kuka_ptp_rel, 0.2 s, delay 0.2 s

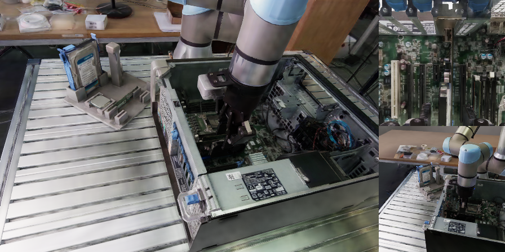R joints 64 -86 122 -127 -91 -115, 458 -78 109, -1 -1 -100, -100 0 1, 36. Camera 751 -305 498, -63 29 -72, 28 95 13

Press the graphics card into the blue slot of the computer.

PTP_REL {A1 0.29, A2 -1.25, A3 -2.23, A4 3.48, A5 0.00, A6 0.30}
GRIP(36.5)
